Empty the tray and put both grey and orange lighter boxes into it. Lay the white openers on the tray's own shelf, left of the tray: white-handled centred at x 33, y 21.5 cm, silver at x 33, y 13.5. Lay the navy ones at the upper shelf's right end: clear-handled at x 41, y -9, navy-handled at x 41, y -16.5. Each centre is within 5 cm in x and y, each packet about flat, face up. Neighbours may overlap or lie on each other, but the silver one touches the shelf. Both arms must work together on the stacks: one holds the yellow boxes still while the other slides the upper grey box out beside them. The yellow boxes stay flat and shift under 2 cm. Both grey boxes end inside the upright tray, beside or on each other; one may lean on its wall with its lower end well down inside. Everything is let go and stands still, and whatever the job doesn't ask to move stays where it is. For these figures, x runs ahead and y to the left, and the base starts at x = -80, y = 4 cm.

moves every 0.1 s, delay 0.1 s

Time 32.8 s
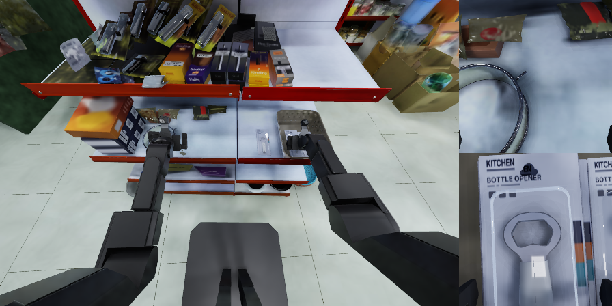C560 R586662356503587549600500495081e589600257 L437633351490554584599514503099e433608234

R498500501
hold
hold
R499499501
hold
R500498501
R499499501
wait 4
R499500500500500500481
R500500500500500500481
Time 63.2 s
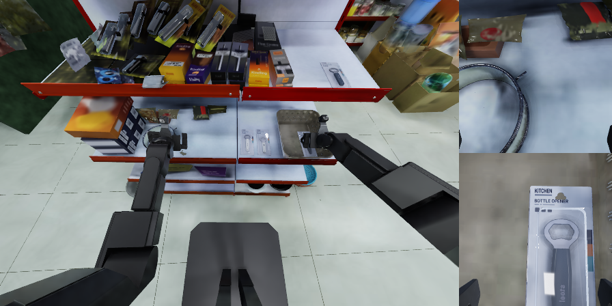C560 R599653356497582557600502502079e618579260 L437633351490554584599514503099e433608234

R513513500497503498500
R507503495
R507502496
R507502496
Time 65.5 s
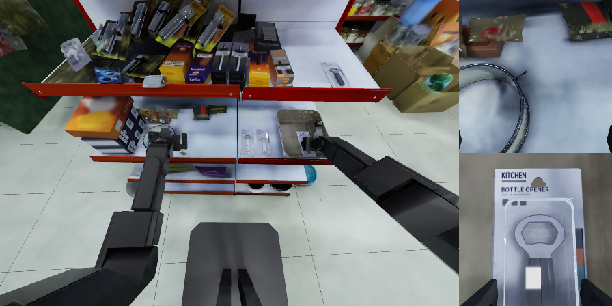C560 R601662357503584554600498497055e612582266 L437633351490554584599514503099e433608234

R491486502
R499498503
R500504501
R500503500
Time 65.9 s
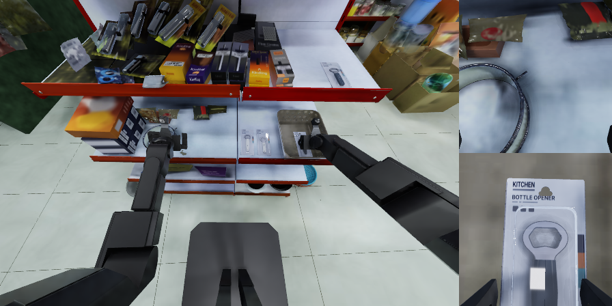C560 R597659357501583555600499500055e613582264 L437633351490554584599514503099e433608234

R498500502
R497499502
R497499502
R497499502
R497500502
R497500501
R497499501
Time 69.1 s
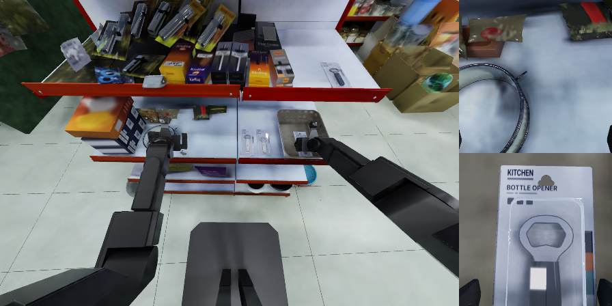C560 R597664357500583555600500500078e610583267 L437633351490554584599514503099e433608234

R501503497
R501503498500501500484
R501503497500500500484
R500503496499500500492
R501503497
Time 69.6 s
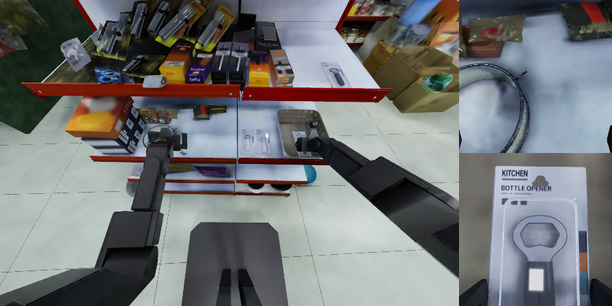C560 R597664357500583556600500500067e610583267 L437633351490554584599514503099e433608234

R500489499499500500495
R500476502499500500495
R498458504501499500506
R499443506504499500500
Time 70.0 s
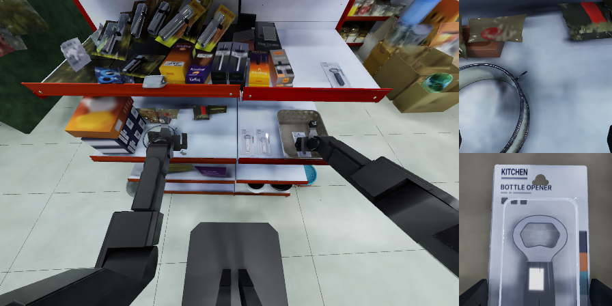C560 R596662356501586551600499499067e611582266 L437633351490554584599514503099e433608234

R496438509506498501500
R492442507505498502500
R492463505504498502500
R495479506504498501500
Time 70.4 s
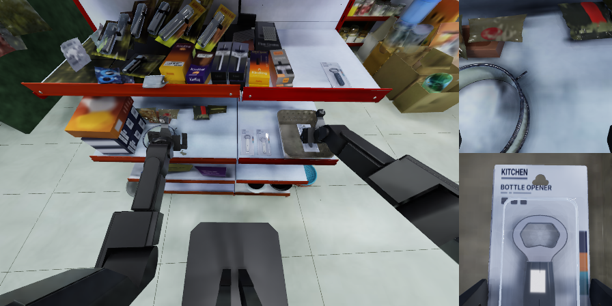C560 R595645356501585552600499500067e618578262 L437633351490554584599514503099e433608234

R500490504
R502491503
R502491503
R502491503
R502492503
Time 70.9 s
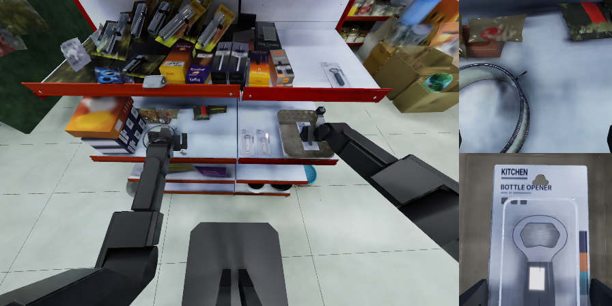C560 R594643356500585553600500500067e618578262 L437633351490554584599514503099e433608234

R502494502
R501496501
R500497501
R500498501
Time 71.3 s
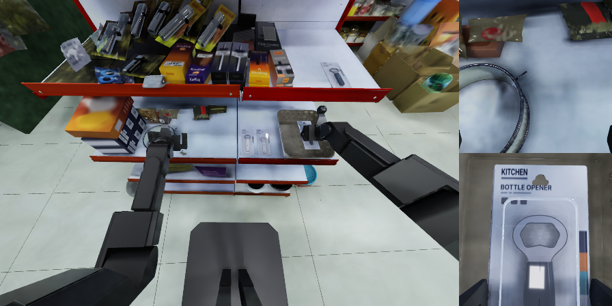C560 R594642357500584554600500501067e619577262 L437633351490554584599514503099e433608234

hold
hold
R503498488 L516493492503505497460
R504497475 L533487485505510494460
R505498465 L545479476507513492460
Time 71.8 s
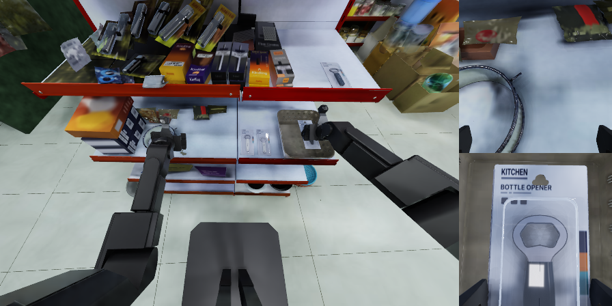C560 R595640355500584554600500500067e620577260 L440632350494553585599512500074e433608232

R502500463 L553471476509515491460
R499490465 L553457480508514493460
R500483464 L550449485506512494469
R501466469 L544436493507511495488
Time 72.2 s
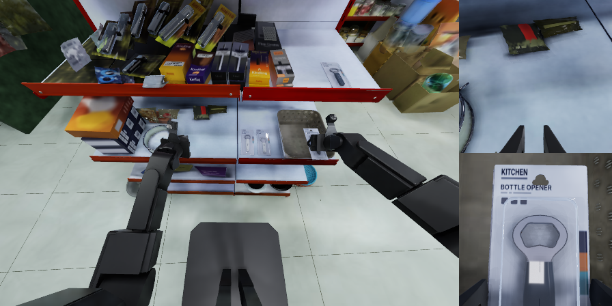C560 R598638341501584554600499499067e627574249 L458622341515546588598503482006e433609224

R501453474 L539432496506509497500
R499440484e518478481 L535427501506508498500
R498435489503498501500e516478485 L537421505507509497500
R497434494 L535420504508509498500
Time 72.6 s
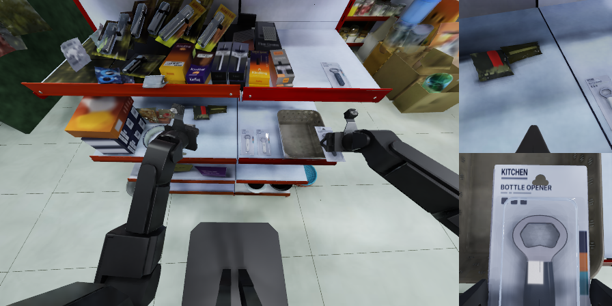C560 R600620331501585553600500499067e635565240 L471601338526545586596500471000e436609229

R497432496 L534424502507509498500
R498429503503499499500 L538427505505509498500
R498428505504499499500 L540429509505508499500
R497437506503498500500 L548440519502508499500
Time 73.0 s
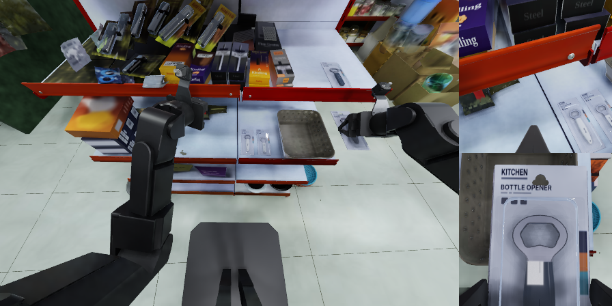C560 R601595329501585552600500498067e640556240 L483576340535543583592501461000e441608247

R499445507 L553454526498507501500
R504458519 L551470531495506502500e522471565
R508469528 L546485533493505503500e512469556
R514486536 L525497520496504504500
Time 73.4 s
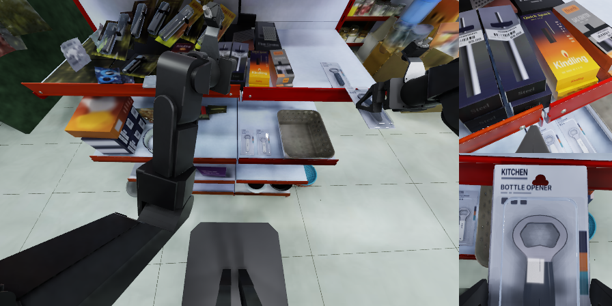C560 R601574334500583555600499501067e642549244 L502559349542546579588499453000e452600271

R515501540e494494526 L509501509
R514509540498502502500e493494527 L503503501e488494506
R519506539498503500500 L502503501e484492508
R517506540498502501500 L500502501500500503500
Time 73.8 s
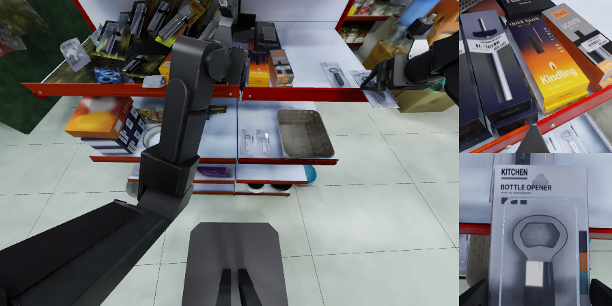C560 R607571348500583556600499501067e640546253 L507559352543548576587498451000e452596278

R514507541 L499497503
R516508540498503500500 L501497502e488492508
R518507540499503500500 L500499501e484491509
R517507540e487492529
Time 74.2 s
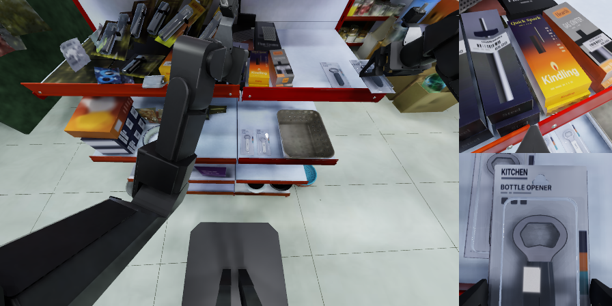C560 R612571361500583555600500501067e637547262 L507558352542548577588498452000e449595279

R518507540498503500500e485489531
R517510539497502500500
R514513540 Le489493505
R511530529498503500500 Le487492506
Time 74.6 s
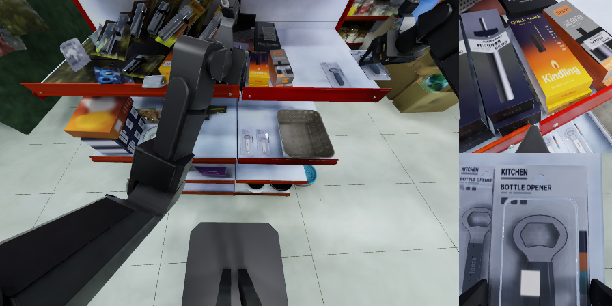C560 R618571376499583556600500502067e632543273 L507558352542549576588500452000e447593280

R508541518498503500500 L497497501
R505539505496501499500 L500497500
R502532500495501499500 L501498500
R499517500 L501498500
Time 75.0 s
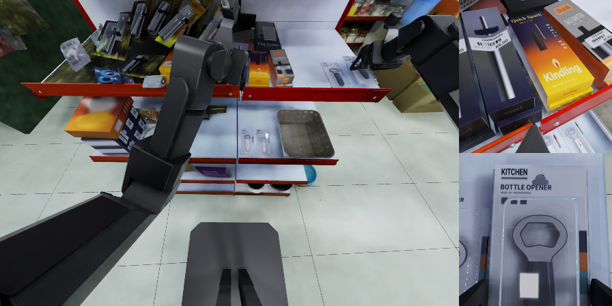C560 R621581385500583556600501499067e627545280 L507559352542549576588500452000e443592282

R497509500 Le493495504
R496508500 Le493496503
R496508500
R496508500
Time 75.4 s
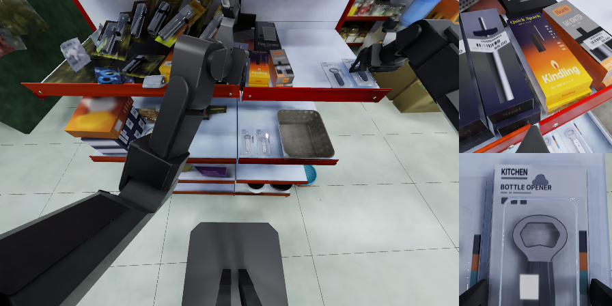C560 R622582385500583556600501499067e626545280 L507559352542549576587500452000e442591283

R496508500
R497507500
R499504500
hold
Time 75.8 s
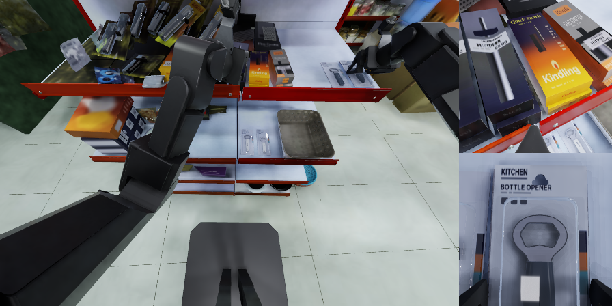C560 R621584385500584555600500500067e626545280 L507559352542549576588500452000e442591283

hold
hold
hold
R500499500500500500514 L508503517496503501500
R500499500500500500509 L517505534491506502500
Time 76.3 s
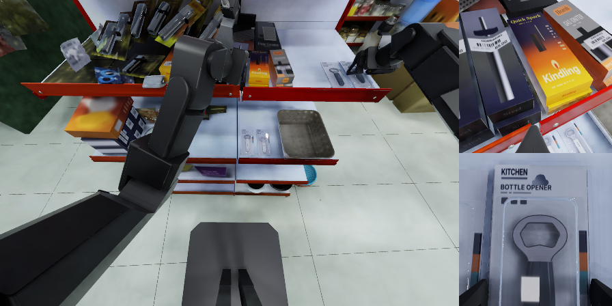C560 R621585385500584554600500499069e626546280 L508559353543550575587499450000e443589284

R500482498506501500500 L522509554487505503500
R500466496512501500500 L527512561485506502500
R490450493517499500500 L530516562484506502500e520451543
R488441491518500500500 L525519562483505503500e520443542
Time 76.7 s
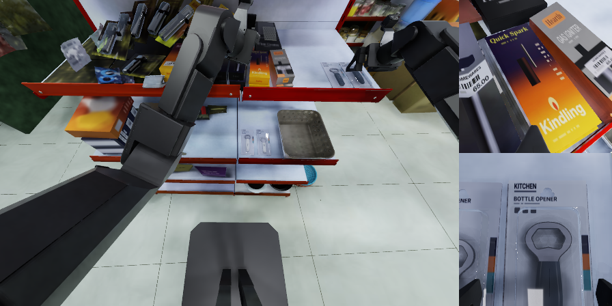C560 R619579385501579562600500498076e627546278 L518560371550561562580494441000e447577297

R462457492512498499500 L517527549487503505500
R440476494506497499500 L516534536489501504500
R426491497503494501500 L512535516492501503500
R421497498501493501500e475520521 L506526505495500501500
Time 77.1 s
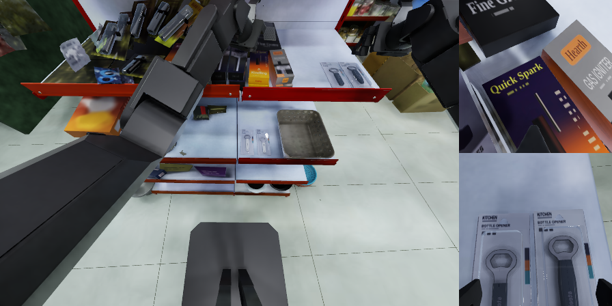C560 R608565382505570572600500494076e628548276 L524567389550570551578490438000e452562308

R427499497500495500500e472519522 L503515499
R428498497501496502500 L503515497e498500499
R432494497501496501500 L503514497e498499500
R431494497500496500500 L500512498498500502500
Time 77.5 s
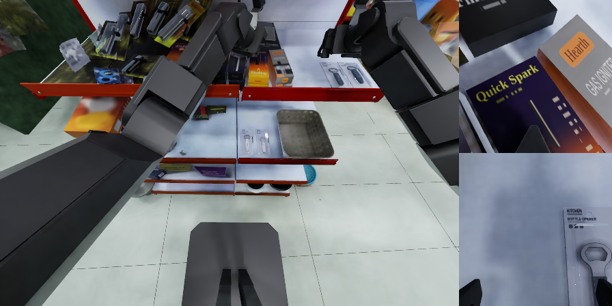C560 R581567382502571571600500497076e617555285 L527571390551570549577488437000e454561308

R432491499501496500500 L496508501
R431491499501496501500 L497508500
R448501498501497500500 L498507500
R462509498501497500500 L498506500
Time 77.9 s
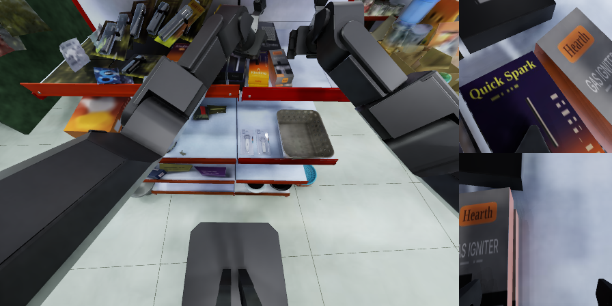C560 R556567382500571570600500500076e605557294 L526572390551571549577488437000e453560308

R486508499 L498505500
R498504499 L499504499
R503501500 L499504499
R504500500 L499503499e497497501
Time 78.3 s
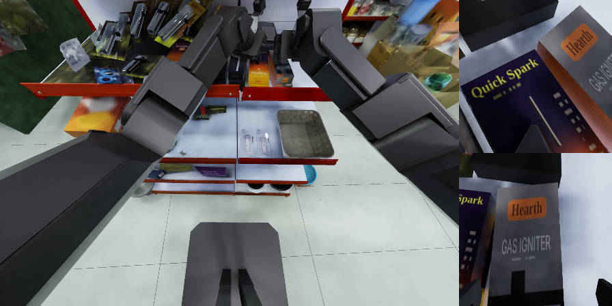C560 R548569381499571571600500502076e599558297 L526572390551571549577488438000e453560308

R504500500 L499503499e497497501
R502500500 L499502499
hold
hold
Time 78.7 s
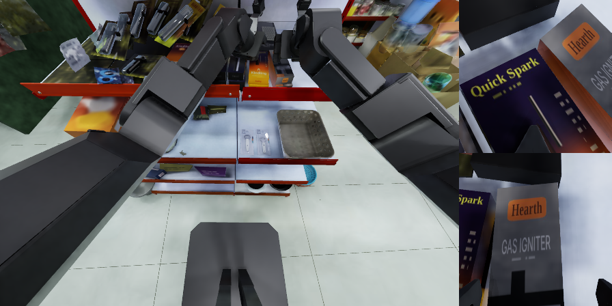C560 R548569381499571571600500502076e599558297 L526573390551571549577487438000e453560308

R499502500
R496505501
R496506501
R497506500
